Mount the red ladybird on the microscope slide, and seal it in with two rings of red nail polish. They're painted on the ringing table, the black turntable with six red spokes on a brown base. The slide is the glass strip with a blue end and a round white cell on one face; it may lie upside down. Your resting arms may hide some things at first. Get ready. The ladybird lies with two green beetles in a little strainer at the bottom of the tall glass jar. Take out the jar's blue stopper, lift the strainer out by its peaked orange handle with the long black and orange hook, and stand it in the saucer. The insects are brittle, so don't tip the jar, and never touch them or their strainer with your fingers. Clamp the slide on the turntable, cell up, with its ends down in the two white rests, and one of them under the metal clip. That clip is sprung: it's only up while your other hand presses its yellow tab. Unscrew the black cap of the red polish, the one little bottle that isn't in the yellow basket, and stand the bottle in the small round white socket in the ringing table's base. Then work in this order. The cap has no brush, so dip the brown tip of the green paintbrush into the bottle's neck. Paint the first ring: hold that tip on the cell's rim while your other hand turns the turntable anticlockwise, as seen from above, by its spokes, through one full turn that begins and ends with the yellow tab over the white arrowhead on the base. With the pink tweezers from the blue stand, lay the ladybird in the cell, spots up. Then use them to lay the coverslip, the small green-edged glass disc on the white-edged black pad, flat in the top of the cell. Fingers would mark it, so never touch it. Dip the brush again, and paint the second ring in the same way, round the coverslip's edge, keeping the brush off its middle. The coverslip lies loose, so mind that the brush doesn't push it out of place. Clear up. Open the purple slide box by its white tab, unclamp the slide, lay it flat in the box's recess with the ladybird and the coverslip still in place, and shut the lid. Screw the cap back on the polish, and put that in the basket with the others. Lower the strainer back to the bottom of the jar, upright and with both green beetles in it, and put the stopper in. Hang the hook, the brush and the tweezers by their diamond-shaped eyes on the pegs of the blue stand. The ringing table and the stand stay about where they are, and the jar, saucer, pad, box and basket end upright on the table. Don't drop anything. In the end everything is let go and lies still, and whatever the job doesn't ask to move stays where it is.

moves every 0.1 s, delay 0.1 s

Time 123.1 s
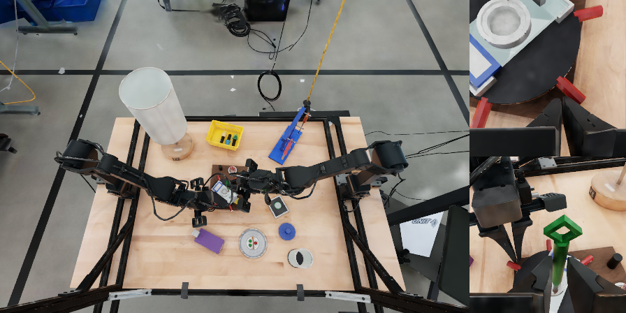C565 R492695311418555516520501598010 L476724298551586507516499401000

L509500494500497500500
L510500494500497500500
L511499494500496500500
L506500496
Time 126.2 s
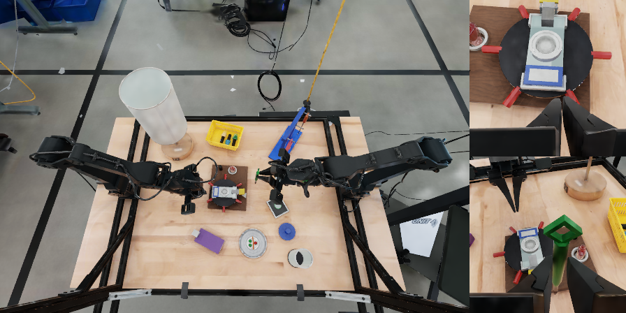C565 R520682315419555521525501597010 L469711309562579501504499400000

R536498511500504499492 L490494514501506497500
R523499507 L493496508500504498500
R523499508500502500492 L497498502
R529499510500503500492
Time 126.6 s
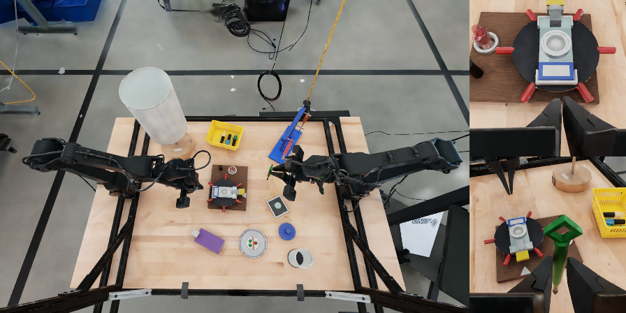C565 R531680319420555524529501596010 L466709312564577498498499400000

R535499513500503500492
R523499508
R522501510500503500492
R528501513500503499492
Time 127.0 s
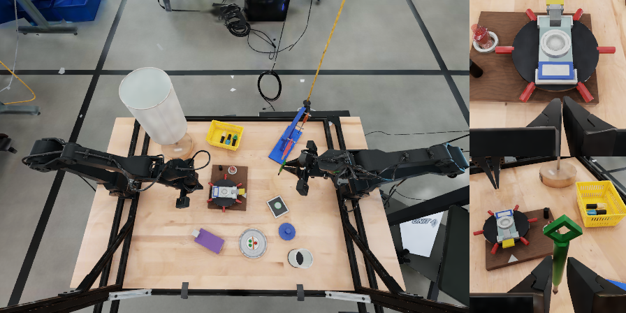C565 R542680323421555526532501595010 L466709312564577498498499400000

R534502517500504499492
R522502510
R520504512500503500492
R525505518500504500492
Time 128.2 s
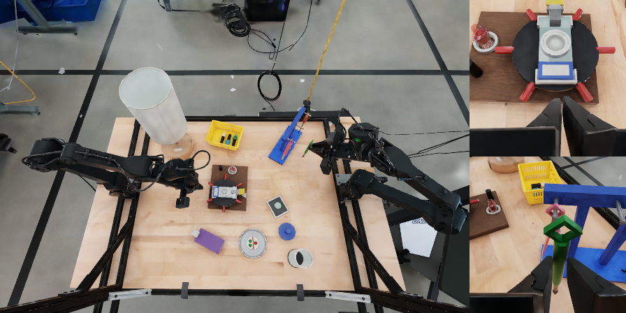C565 R569686346427555540548500588010 L466709312564577498498499400000

R505514527501504500492
R503513523501504500492
R503511518
R502506511500501500492
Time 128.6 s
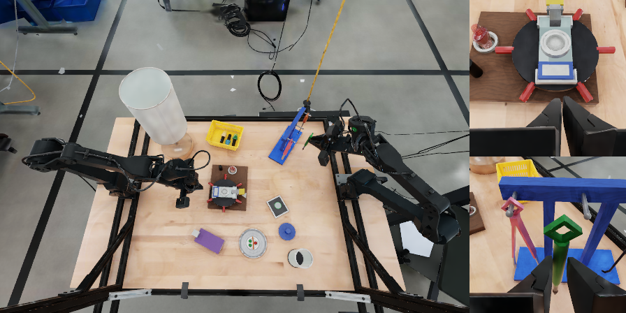C565 R571692356429555544552499586010 L466709312564577498498499400000

R500506509
R498506509500502500492
R498506509
R499506507
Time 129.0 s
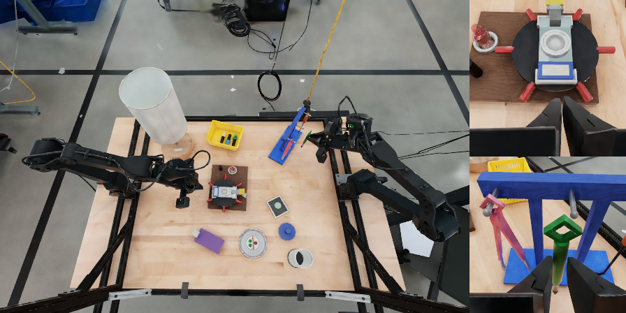C565 R570694359429555545553499585010 L466709312564577498498499400000

R499504506
R499504504
R499503504500501500492
R500504504
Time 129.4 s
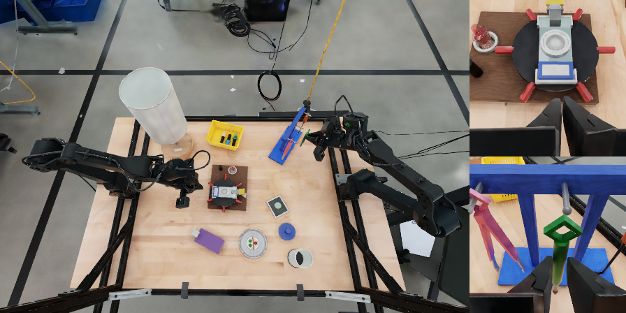C565 R569696361430556545554500584009 L466709312564577498498499400000

R499503505
R500503504
R500501501
R500501500
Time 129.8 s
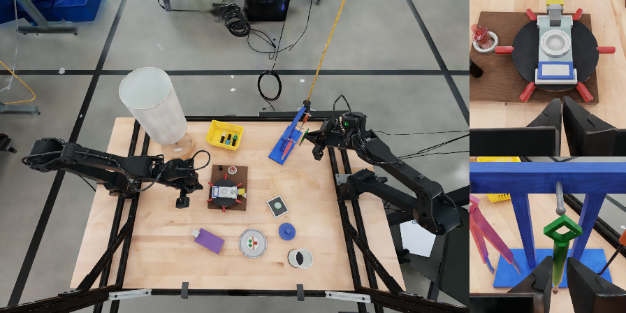C565 R569697362430556545554500584009 L466709312564577498498499400000

hold
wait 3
R496502502
R493502505499500499492
R490501506
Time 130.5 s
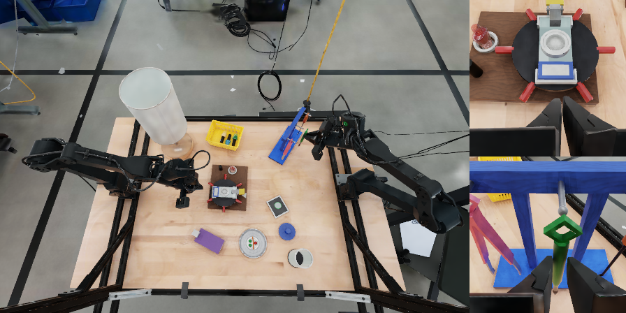C565 R568697363430556544554500584009 L466709312564577498498499400000

R491499506
R494499504
R495499504
R495499504
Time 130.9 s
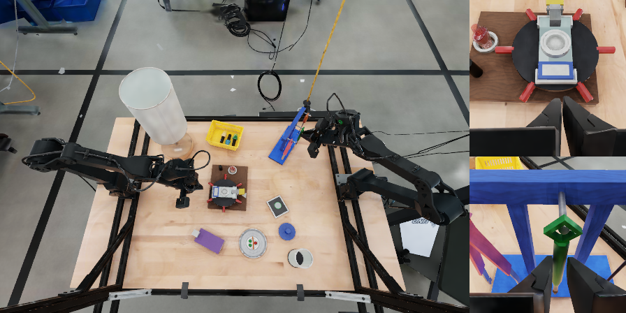C565 R565698365431557544554500584009 L466709312564577498498499400000

R495499504
R496499503
R496501502
R496502502
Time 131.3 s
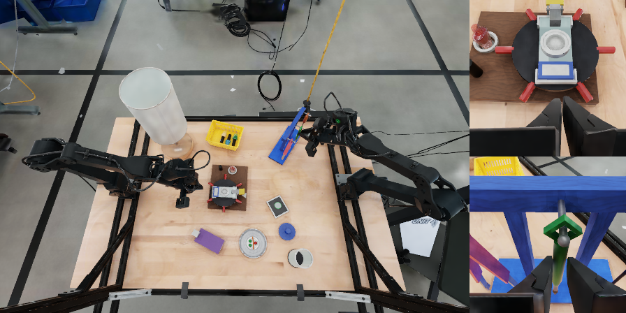C565 R563698366431557544554500584009 L466709312564577498498499400000

R496502503
R498502502500500500524
R500501501500500500524
R500500500500500500518
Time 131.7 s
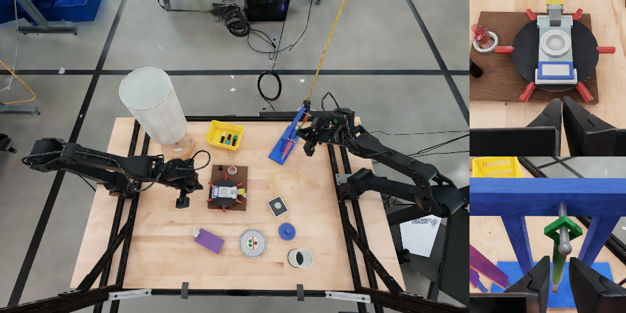C565 R563698367431557545554500584029 L466709312564577498498499400000

hold
hold
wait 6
R510500493
R520500486
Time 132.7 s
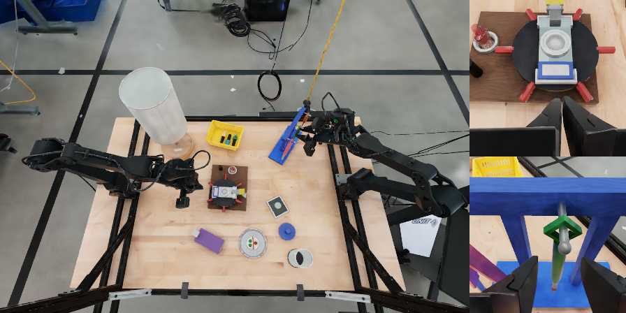C565 R565698365431557545554500584031 L466709312564577498498499400000

R519505480500500500517
R511508477500500500517
R498512478500500501510
R488513481
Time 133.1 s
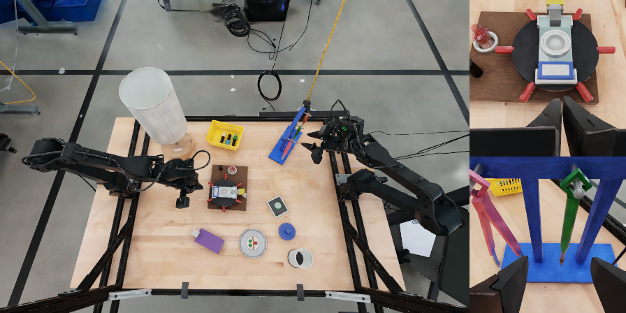C565 R568701357430557544554500584047 L466709312564577498498499400000

R490508489
R492507491
R491508489501500501500
R490509489
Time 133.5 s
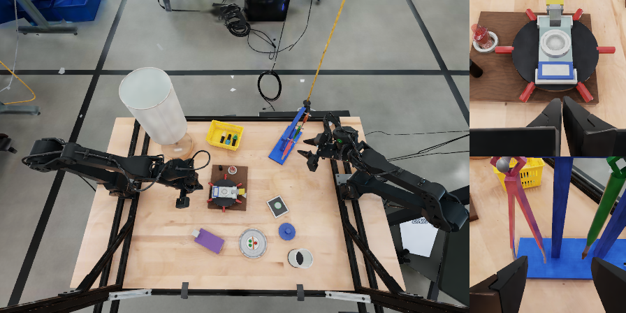C565 R563705352430556545554500584047 L466709312564577498498499400000

R494505494
R495504495
R495504495
R495504495500500501500
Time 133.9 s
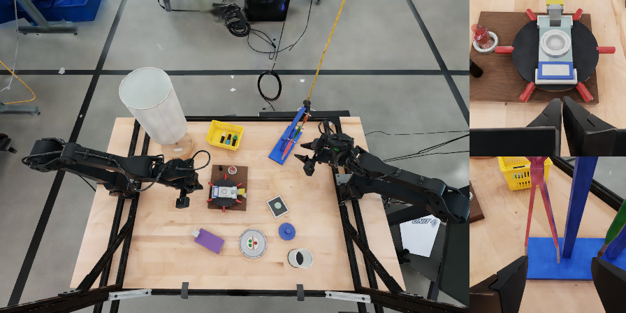C565 R561706350429554545554500584047 L466709312564577498498499400000

R496503496
R497503496
R497502497
R497503497
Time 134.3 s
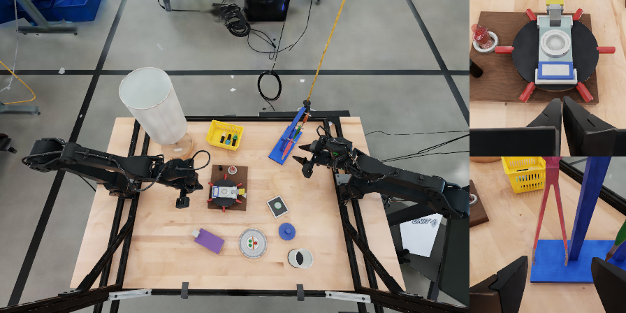C565 R560707348428553545554500584047 L466709312564577498498499400000

R498503497
R498503497
R499501498
hold
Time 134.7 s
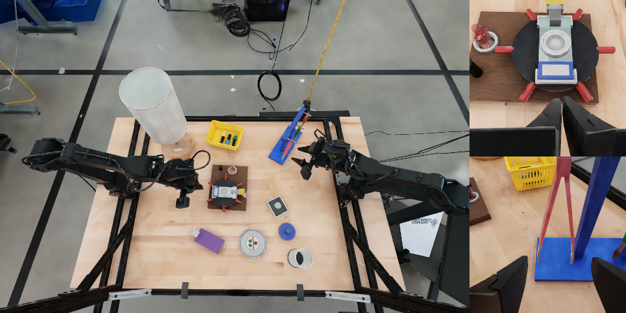C565 R559708347429553545554500584047 L466709312564577498498499400000

hold
hold
hold
hold
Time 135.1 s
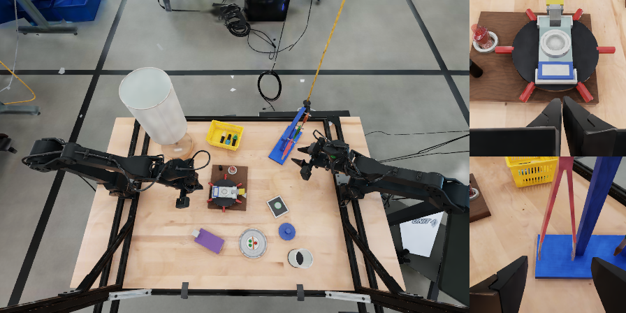C565 R559709347429555545554500584047 L466709312564577498498499400000

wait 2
R493500505
R488499509
R487499509501500501500
R492501505
R494500504
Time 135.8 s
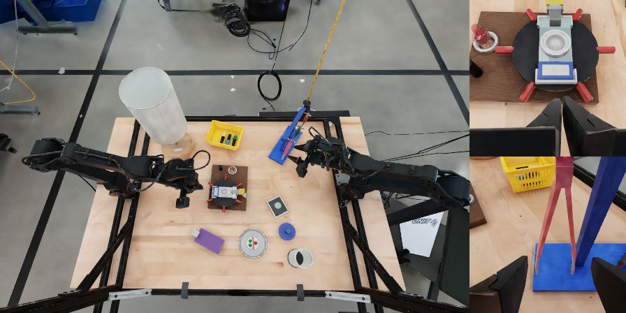C565 R555708350429554546554500584047 L466709312564577498498499400000

R494500504
R494500504
R494499503
R495499503
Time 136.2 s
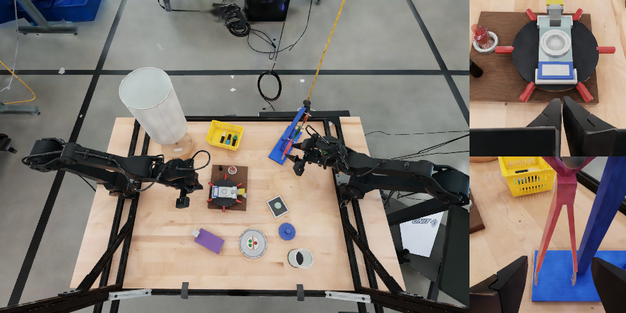C565 R553709352429554546554500584047 L466709312564577498498499400000

R496500503
R496500503
R496500503
R497499501
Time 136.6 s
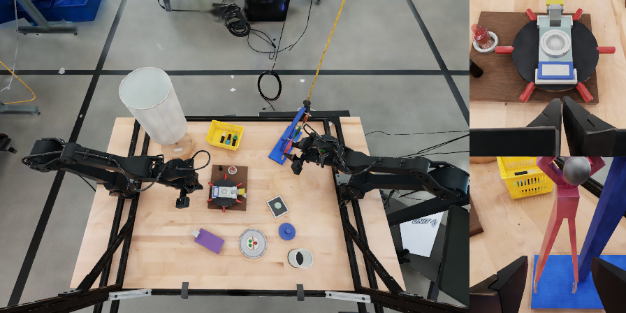C565 R551709353429554546554500584047 L466709312564577498498499400000

R499500500500500500470
R500500500500500500470
R500500500500500500481
hold
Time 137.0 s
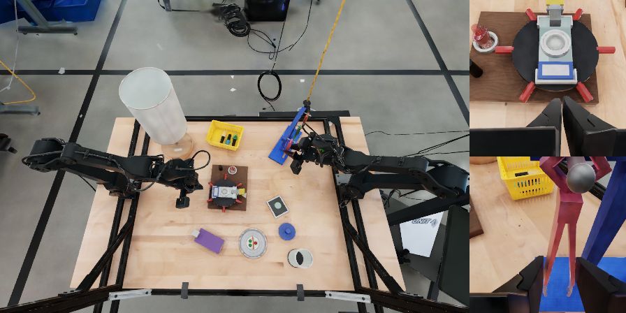C565 R551708353429554546554500584020 L466709312564577498498499400000

hold
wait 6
R500499499
R499498499
R503498497
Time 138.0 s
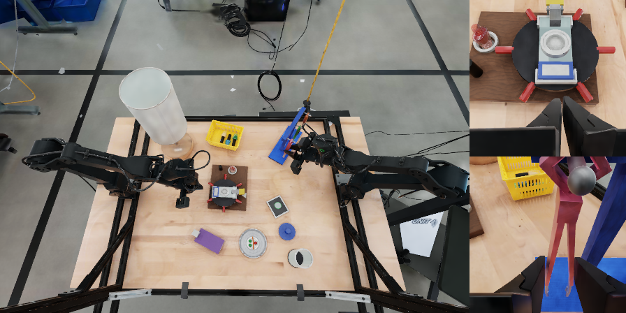C565 R551708353429554545554500584020 L466709312564577498498499400000

R506498496
R509501494
R511501493
R515501489
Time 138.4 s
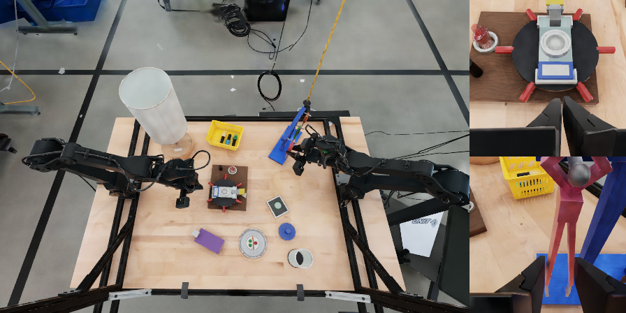C565 R554707351429554546554500584020 L466709312564577498498499400000

R518501485
R507502475499496499500
R494501468499494499500
R490499473499495500500
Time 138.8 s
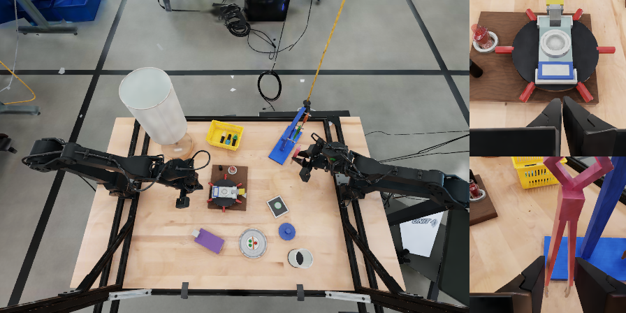C565 R556708341427555541550500587020 L466709312564577498498499400000

R490498476499496500500
R488499474499494500500
R485499470500493500500
R485499469500494500500
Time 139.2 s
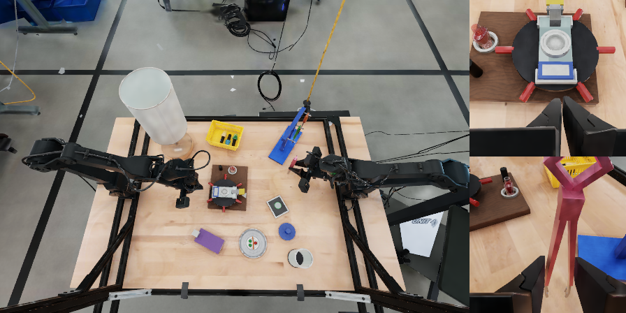C565 R552707331424555535543501590020 L466709312564577498498499400000

R484498467499494500500
R484498468499494499500
R485499469499493499500
R486499470500493500500
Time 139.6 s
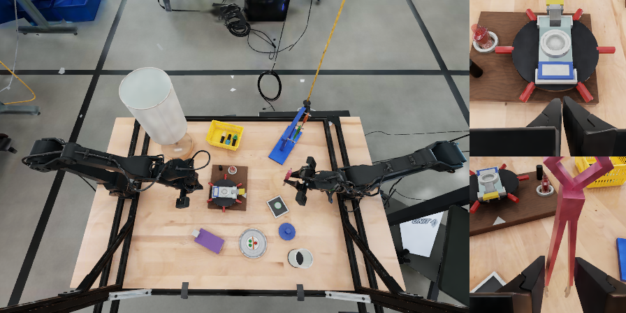C565 R546706318422556528534501594020 L466709312564577498498499400000

R487499471500494500500
R486498471500494500500
R485499470500494500500
R484499468500493500500
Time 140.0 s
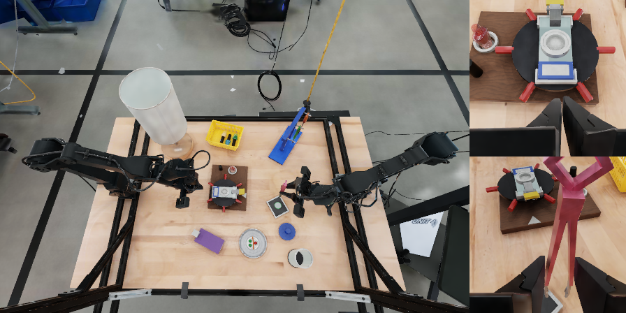C565 R540706306420556521525501597020 L466709312564577498498499400000

R484499468500493500500
R484498468499494500500
R485498469499494500500
R486499470500494500500
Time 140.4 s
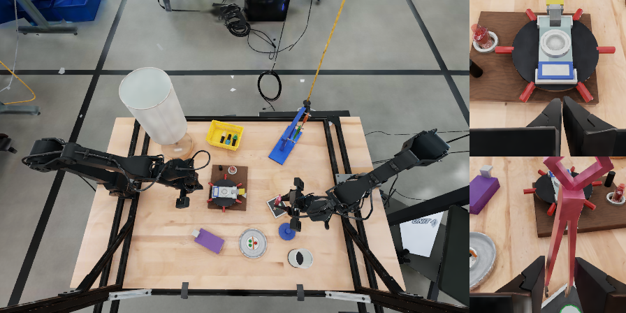C565 R534705293418556512517502599020 L466709312564577498498499400000

R486499471500494500500
R486499471500493500500
R486499469500493500500
R485499468500493501500
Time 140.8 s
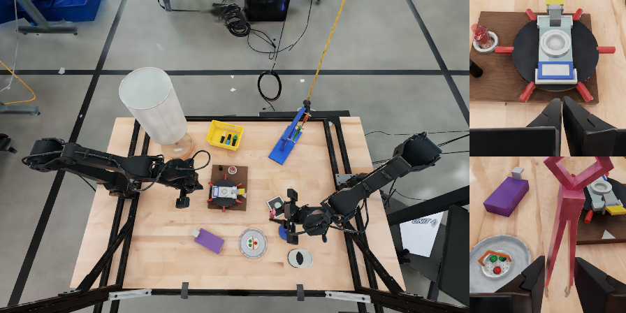C565 R528705281417556505508502600020 L466709312564577498498499400000

R491499480500496501500
R492500484500496500500
R491500482501496500500
R491499480500496500500
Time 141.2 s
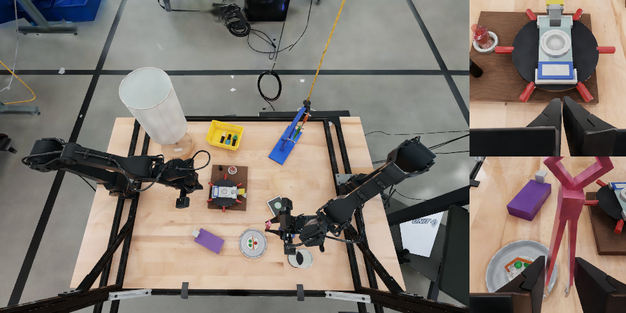C565 R524705272417555500501502600020 L466709312564577498498499400000

R494499486500497500500
R495500490
R496501490500498500500
R496500491500497500500
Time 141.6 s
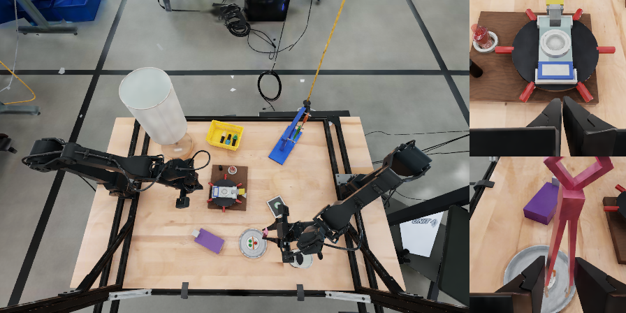C565 R522704267417555497498502600020 L466709312564577498498499400000

R496500492
R497500494
R498500495500499500500
R498501496
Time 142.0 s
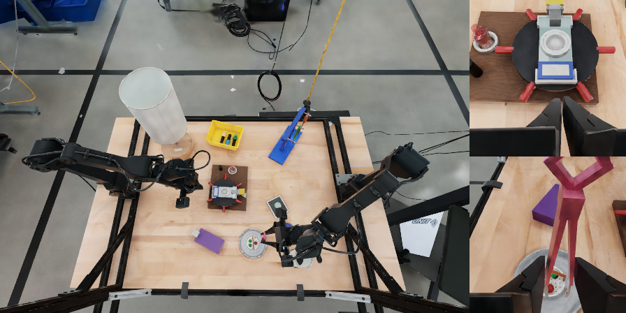C565 R521704265417555495495502600020 L466709312564577498498499400000

R498500496
R498500495500499500500
R499501496
hold
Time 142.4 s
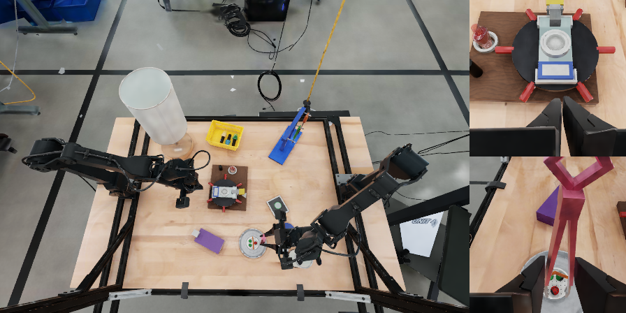C565 R520704263417555494494502600020 L466709312564577498498499400000

hold
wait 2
R493505500501499502500
R487510499503499503500
R490515499
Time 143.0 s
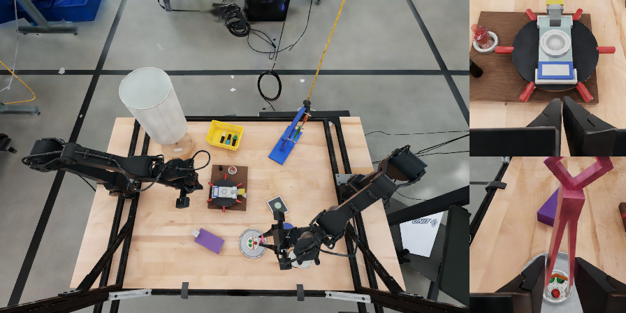C565 R517706263416553494493500600020 L466709312564577498498499400000

R496515499
R499514501
R500509501
R500507500
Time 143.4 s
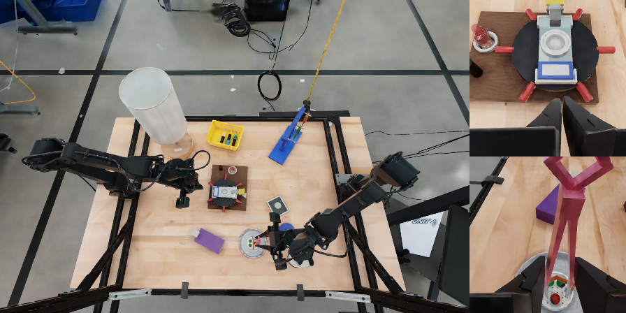C565 R516711263415553495493499600020 L466709312564577498498499400000

R500507500
R500508501
R500507500
R500505500
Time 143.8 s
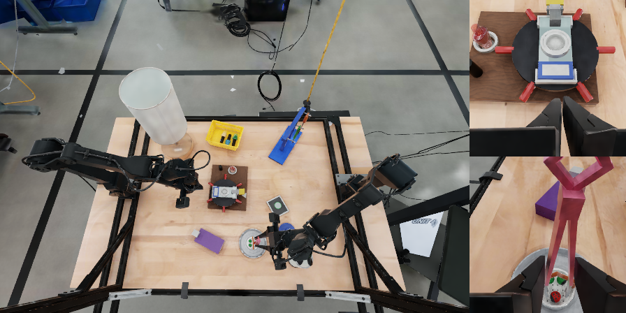C565 R516714263415553495493499600020 L466709312564577498498499400000

R501505500
R501505500
R500505500
R500504500
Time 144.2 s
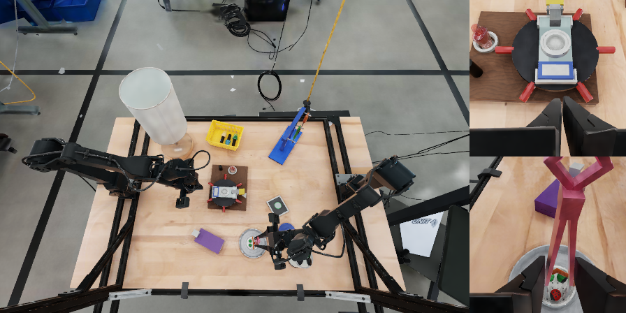C565 R516715263415553495493499600020 L466709312564577498498499400000

hold
hold
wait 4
R500500501500500500495
R501500500500500500506
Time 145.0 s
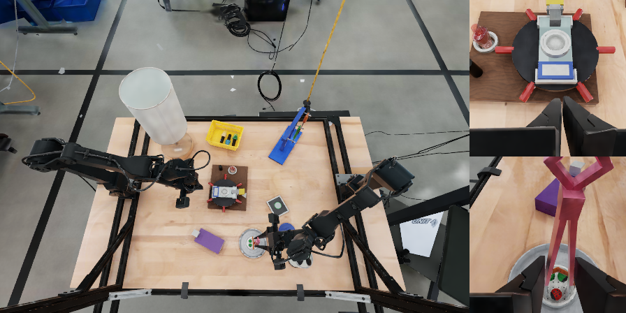C565 R516716263415553495493499600019 L466709312564577498498499400000

hold
R500501500500500500506
hold
hold
